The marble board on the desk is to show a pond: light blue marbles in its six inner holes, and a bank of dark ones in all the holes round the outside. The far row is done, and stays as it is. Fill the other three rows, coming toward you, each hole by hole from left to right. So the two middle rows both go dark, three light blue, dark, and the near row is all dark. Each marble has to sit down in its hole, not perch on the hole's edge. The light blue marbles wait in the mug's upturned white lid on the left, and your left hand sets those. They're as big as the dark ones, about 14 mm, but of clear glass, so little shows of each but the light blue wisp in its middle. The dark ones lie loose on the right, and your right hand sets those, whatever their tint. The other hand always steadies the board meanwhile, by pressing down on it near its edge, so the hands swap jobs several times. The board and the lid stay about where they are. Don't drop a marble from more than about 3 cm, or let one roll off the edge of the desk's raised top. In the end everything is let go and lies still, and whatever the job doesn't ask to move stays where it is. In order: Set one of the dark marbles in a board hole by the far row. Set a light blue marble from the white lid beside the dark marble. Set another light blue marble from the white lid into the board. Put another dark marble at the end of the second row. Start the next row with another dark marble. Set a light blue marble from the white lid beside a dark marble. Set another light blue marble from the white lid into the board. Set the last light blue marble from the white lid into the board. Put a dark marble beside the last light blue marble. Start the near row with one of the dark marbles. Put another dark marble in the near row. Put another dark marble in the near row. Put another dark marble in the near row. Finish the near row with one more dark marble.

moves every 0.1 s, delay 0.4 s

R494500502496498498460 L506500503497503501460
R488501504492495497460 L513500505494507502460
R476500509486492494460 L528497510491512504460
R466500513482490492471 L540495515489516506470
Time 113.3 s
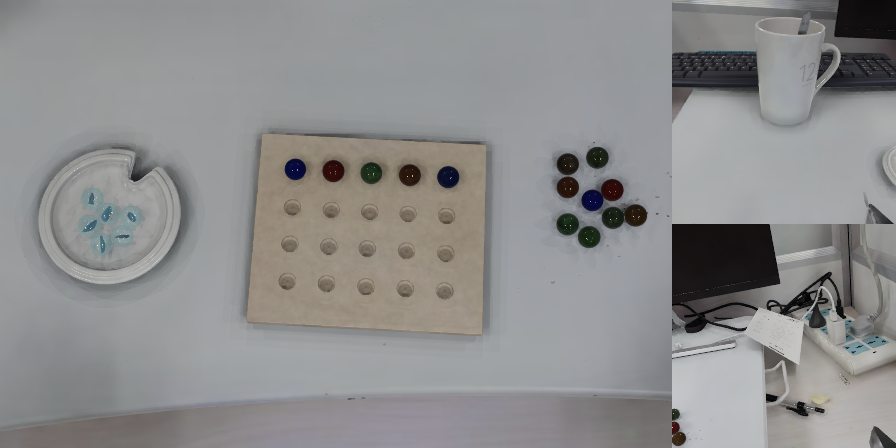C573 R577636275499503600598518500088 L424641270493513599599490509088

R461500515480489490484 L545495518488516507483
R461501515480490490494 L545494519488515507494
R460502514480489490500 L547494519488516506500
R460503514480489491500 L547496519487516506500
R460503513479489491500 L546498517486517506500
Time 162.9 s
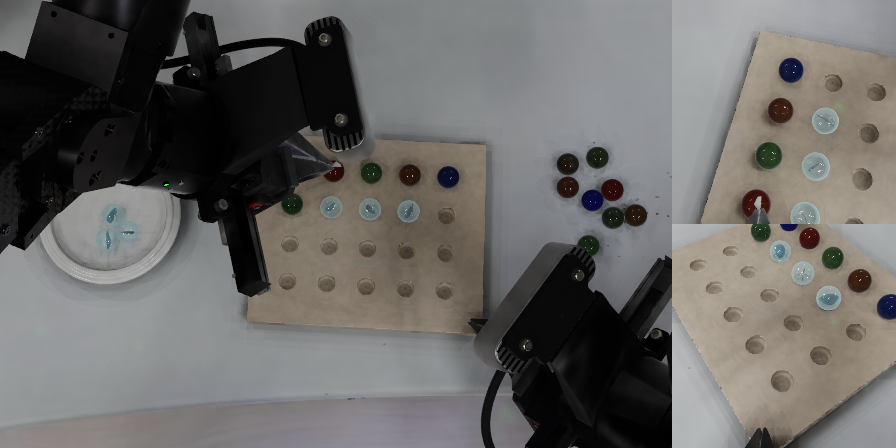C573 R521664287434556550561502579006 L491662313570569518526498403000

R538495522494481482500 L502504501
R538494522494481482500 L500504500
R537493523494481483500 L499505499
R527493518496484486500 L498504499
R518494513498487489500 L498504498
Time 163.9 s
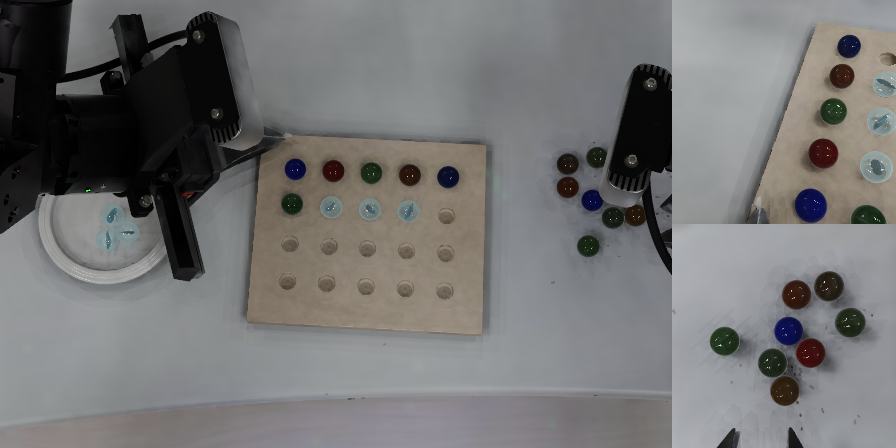C573 R549662301461592507529505596020 L489665316581553523527501404000

R496491511506499502500 L499504498
R496493509505499502500 L499504499
R497495506503499502500 L499503499
R498496503 L499503499
R498497501 L499503499
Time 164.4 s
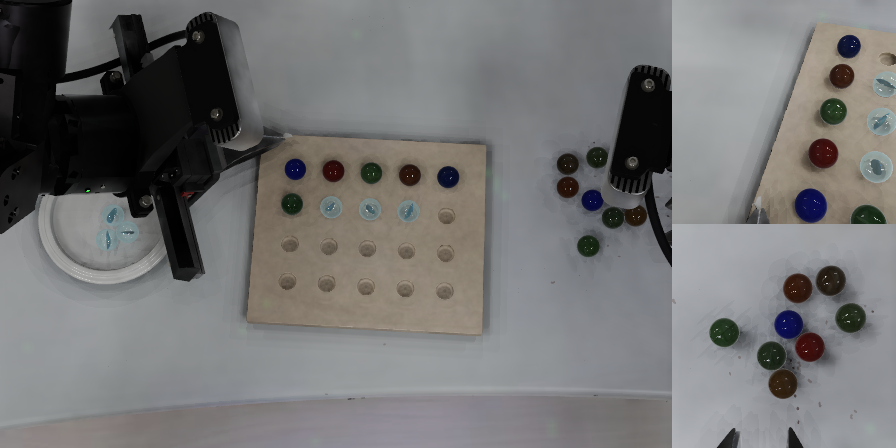C573 R549661302461592508528503596020 L489665316581553523527501404000

L499503499
L499503499
L499503499
L499503499
L499503499
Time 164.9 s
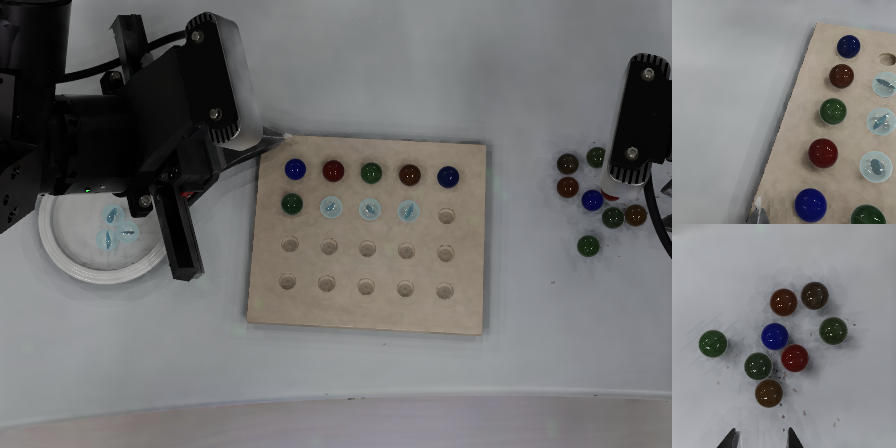C573 R549660304460591510527501596020 L489665316582553523527501404000

R497505501 L499503499
R494511502 L499503499
R493515502 L499503499
R493517501 L499503499
R496514501 L499503499
R498512501 L499503499
R500509500 L499503499
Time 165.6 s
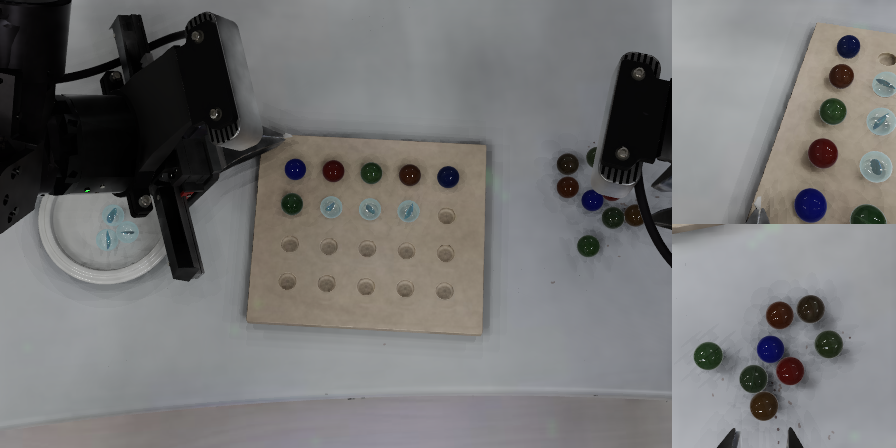C573 R547662305459590511525499597020 L489665316582553523527501404000

R500508499 L499503499
R500506499 L499503499
R501506498 L499503499
R501505498 L499503499
R502505499 L499503499
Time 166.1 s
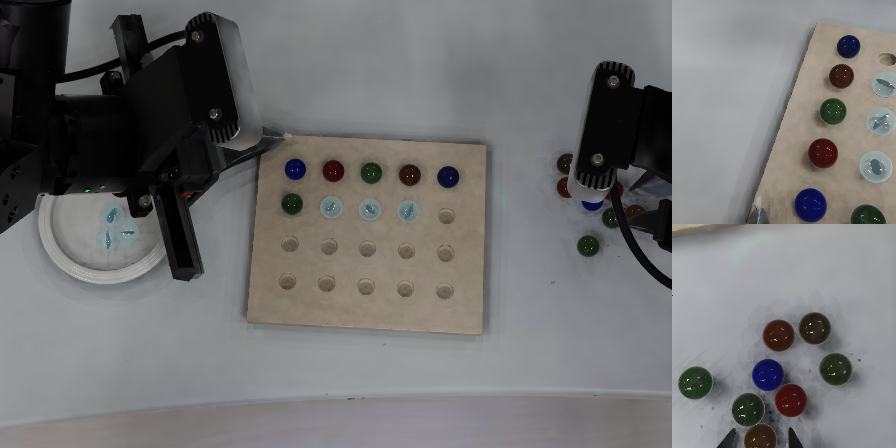C573 R545665305459590512526499597020 L489665316582553523527501404000

R502505499 L499503499
R502504499 L499503499
R501503499 L499503499
L499503499
L499503499
L499503499
R500500500500500500489 L499503499
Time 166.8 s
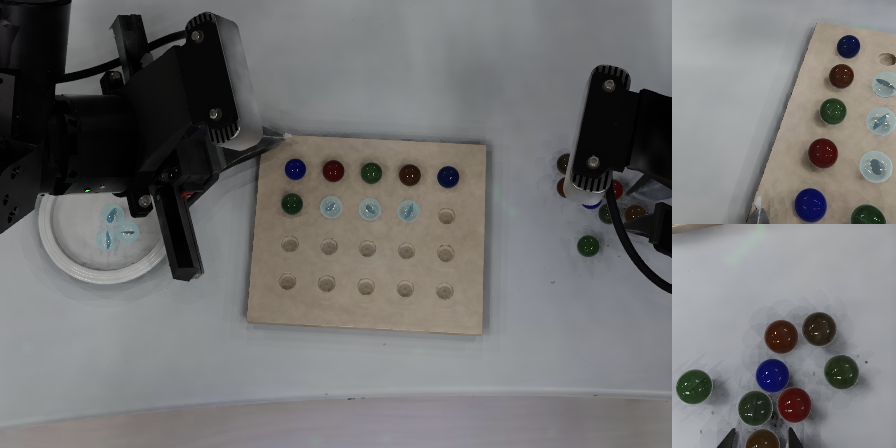C573 R545666305459591511526500597020 L489665316582553523527501404000

R500500500500500500489 L499503499
R500500500500500500494 L499503498
L499503499
L499503499
L499503499
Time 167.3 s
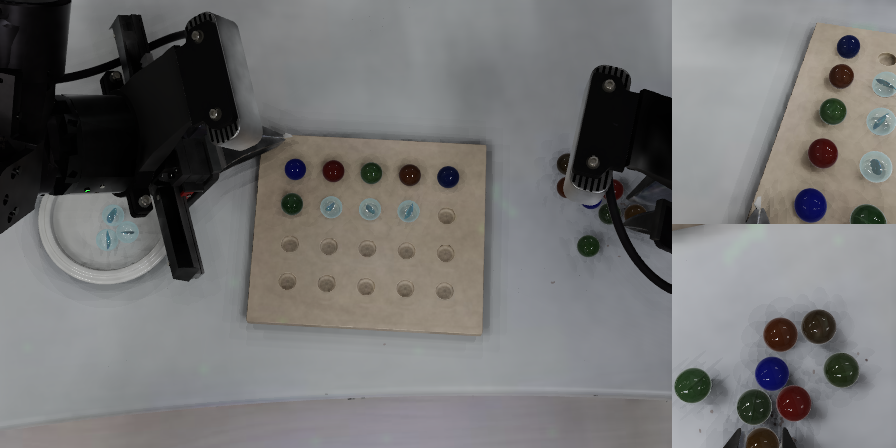C573 R545666305459591511526500596014 L489665316582553523527501404000

R500491500500500500505 L499503499
R500482499 L499503499
R494479500501503500500 L499503499
R487480500501506500500 L499503499
R469488501500510501500 L499503499
R456493501500514501500 L499503499
R446495503501516501500 L499503499
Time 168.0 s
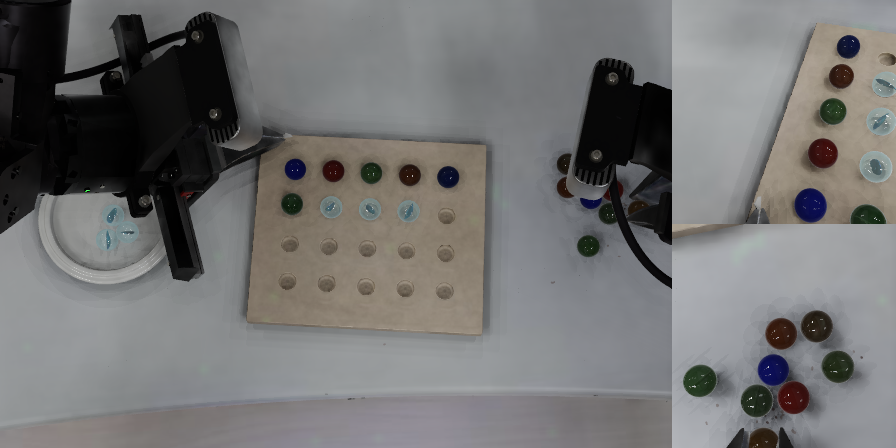C573 R545662305460591511527501596013 L489665316582553523527501404000

R446496505501517501500 L499503499
R458502506501517501500 L499503499
R470508506501517501500 L499503499
R485509505501513501500 L499503499
R496510505501509500500 L499503499
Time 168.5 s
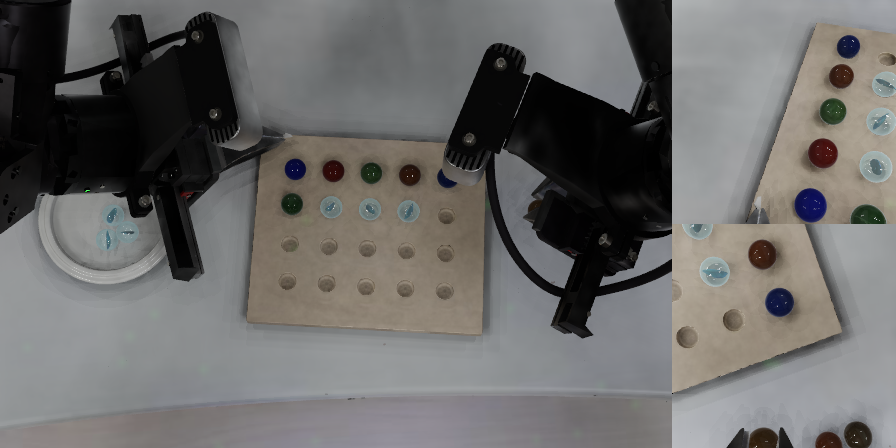C573 R524660304463591517544501590013 L489665316582553523527501404000

R499506504501504500500 L499503499
R499503503 L499503499
R499500503 L499503499
R500500502 L499503499
R501500502 L499503499
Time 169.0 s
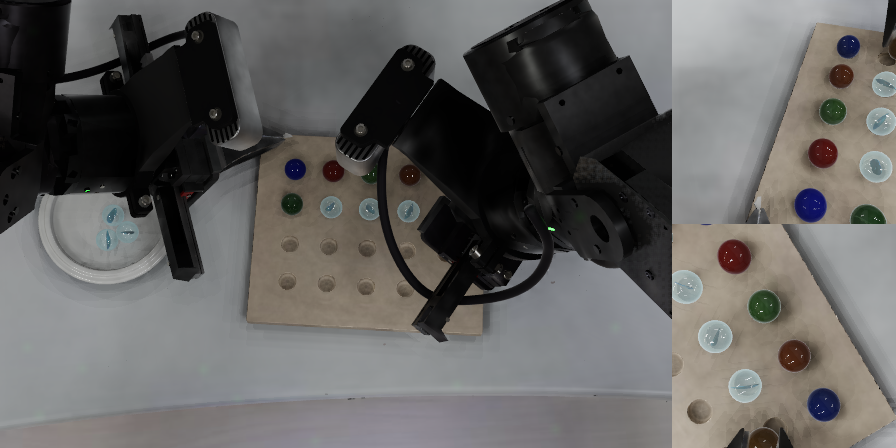C573 R516664304466591523557501582013 L489665316582553523527501404000

R501500502 L499503499
L499503499
L499503499
L499503499
L499503499
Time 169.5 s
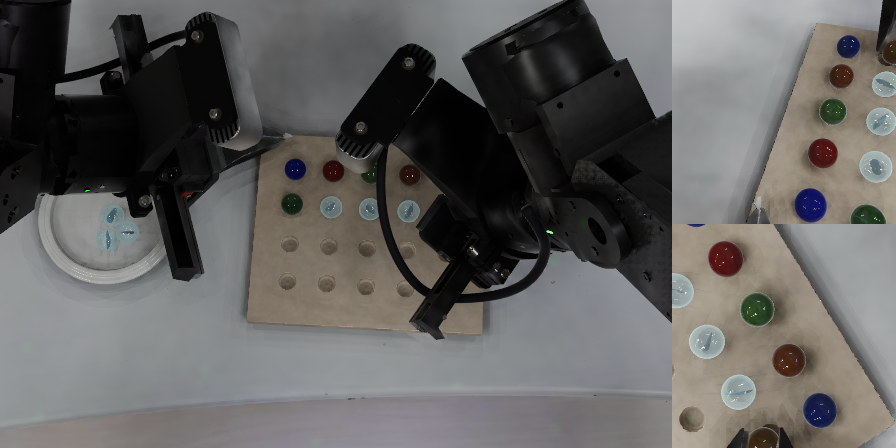C573 R515664305466591524558501581013 L489665316582553523527501404000

R500500501501500500514 L499503499
R500500501501500500508 L499503499
L499503499
L499503499
L499503499
L499503499
R500491500 L499503499
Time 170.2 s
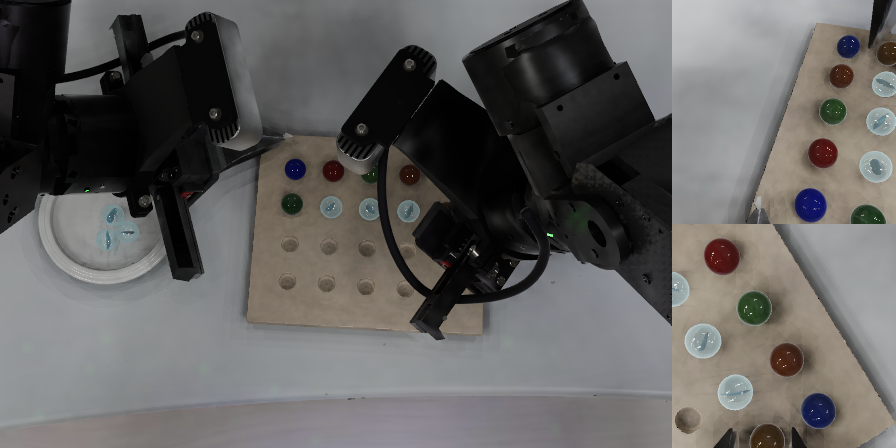C573 R516665305466591524558500581022 L489665316582553523527501404000

R501483499 L499503499
R506481497500503500500 L499503499
R511484496500505500500 L499503499
R526493491499509500500 L499503499
R539500487499511500500 L499503499
R546503487499513500500 L499503499
R546501488500513500500 L499503499
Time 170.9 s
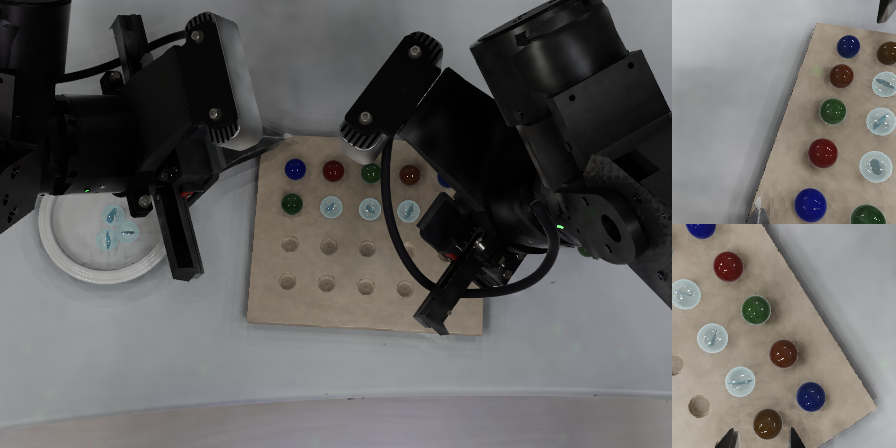C573 R517659304466590526560499580021 L489665316582553523527501404000

R534501491501510500500 L499503499
R522500494501508500500 L499503499
R509500498501504501500 L499503499
R503499499 L499503499
L499503499
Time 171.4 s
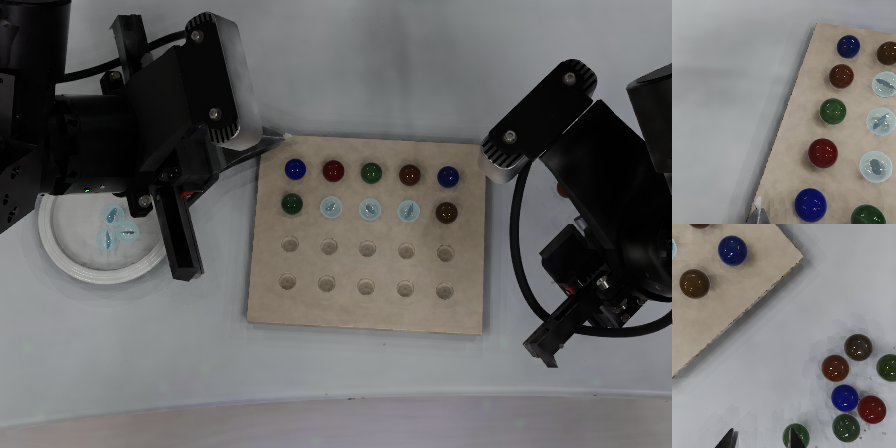C573 R536660299472591530573500568021 L489665316582553523527501404000

L499503499
L499503499
L499503499
L499503499
L499503499
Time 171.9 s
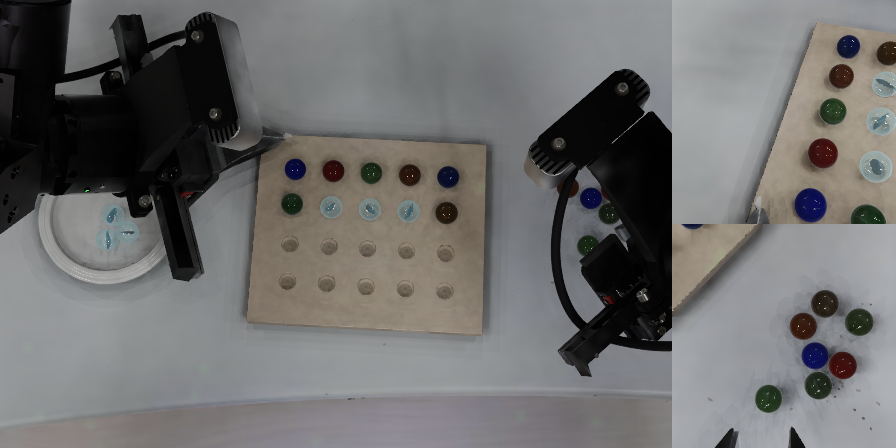C573 R540660298473591532576500565021 L489665316582553523527501404000

R498506502 L499503499
R497512504 L499503499
R496515505 L499503499
R496515504 L499503499
R497511504 L499503499
R498508503 L499503499
R499506502 L499503499
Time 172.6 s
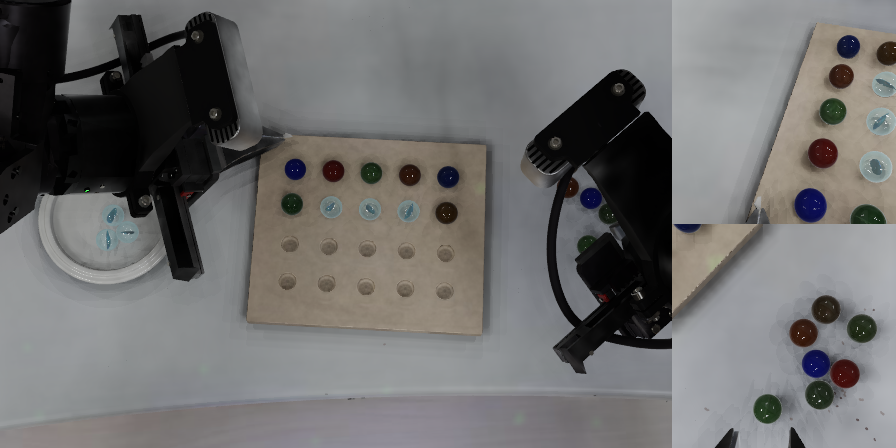C573 R539662298472590533576500565021 L489665316582553523527501404000

R499505501 L499503499
R499504500 L499503499
R500503500 L499503499
R500502500 L499503499
R500502500 L499503499
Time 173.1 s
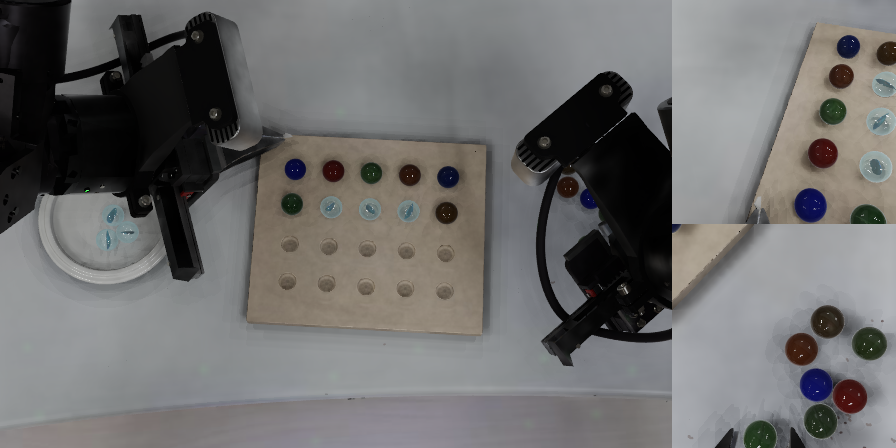C573 R538666300472590533577500564021 L489665316582553523527501404000

R500503500 L499503499
L499503499
L499503499
L499503499
L499503499
R500500500500500500488 L499503499
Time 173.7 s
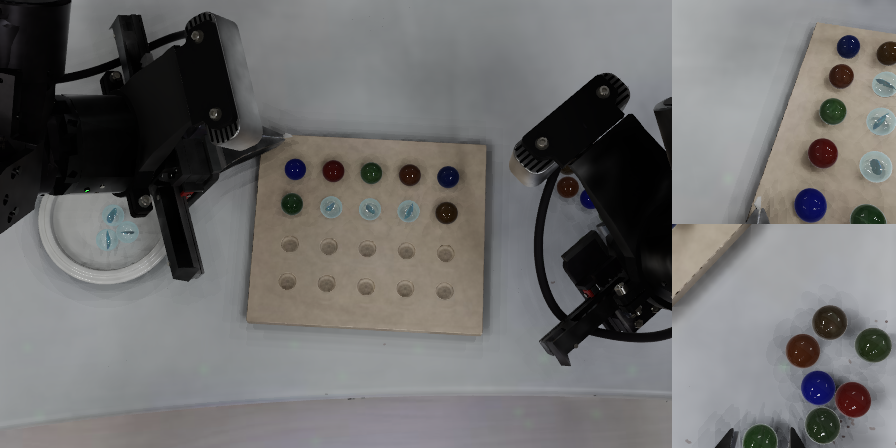C573 R538666300472591532577500564021 L489665316582553523527501404000

R500500500500500500488 L499503499
R500500500500500500494 L499503499
L499503499
L499503499
L499503499
R500490500500500500505 L499503499
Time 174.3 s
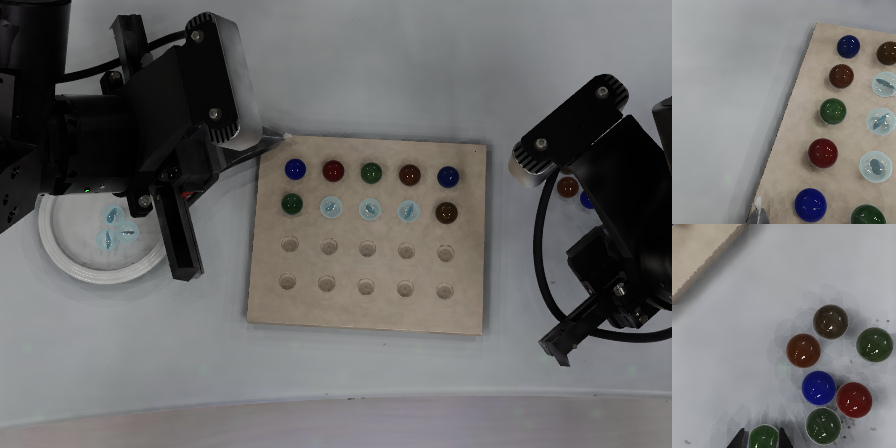C573 R538667300473591532577500564013 L489665316582553523527501404000

R500480500 L499503499
R493479500502500502500 L499503499
R486483499505499504500 L499503499
R465491499508499508500 L499503499
R448494501511498511500 L499503499
R437496503513498512500 L499503499
R437496506514500512500 L499503499
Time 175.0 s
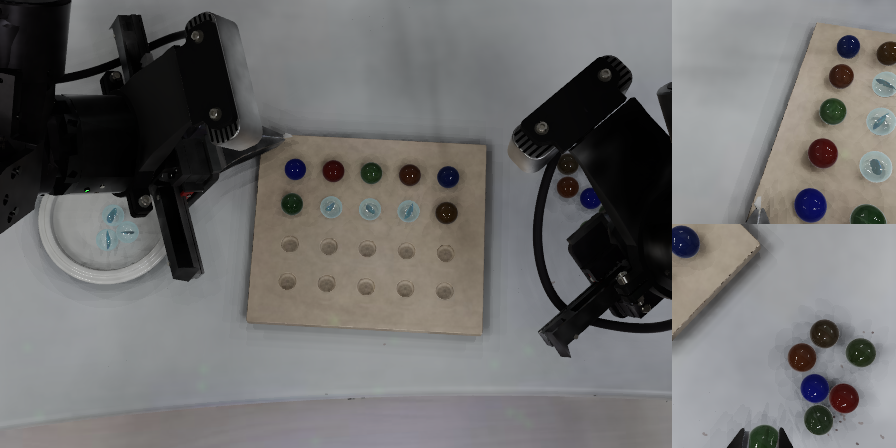C573 R536661300471589534576500565013 L489665316582553523527501404000

R437497506513500512500 L499503499
R437497506513500513500 L499503499
R451502507513501513500 L499503499
R464505509514501513500 L499503499
R481506506510501509500 L499503499
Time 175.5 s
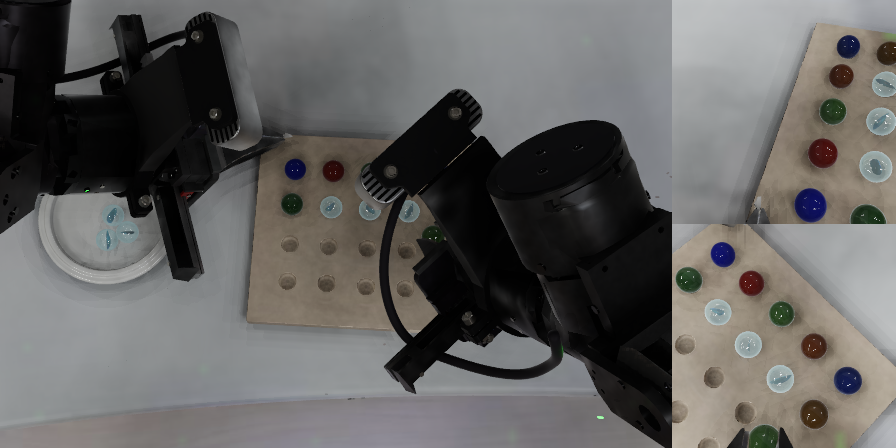C573 R507660300454575548573500569013 L489665316582553523527501404000

R492504504507501506500 L499503499
R497501503504501504500 L499503499
R498501501 L499503499
L499503499
L499503499
